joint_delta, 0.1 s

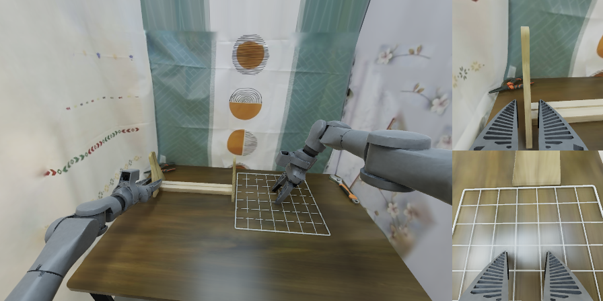R joints 5 -23 -90 -21 24 3 77, 486 -199 20, -1 39 -92, 100 -8 -4, 73. L joints 78 25 -9 -105 -22 31 -10, 521 346 64, 92 -12 -37, -13 -99 -1, 41. Base. Camera -122 26 594, 87 0 -50, 1 -100 1

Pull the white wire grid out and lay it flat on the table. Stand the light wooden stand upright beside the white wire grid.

R526448484390513445499505 L535503469439486527503505
